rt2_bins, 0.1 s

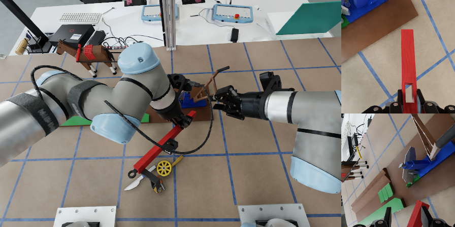R 458 -150 244, 44 62 -65, -35 -55 -76, 43. L 398 -30 191, -11 -29 -95, -50 -81 30, 21. Camera 219 -14 696, 41 3 -91, -2 -100 -5

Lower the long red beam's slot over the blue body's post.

0 128 128 128 128 128 128 130 139 128 136 128 128 128 255
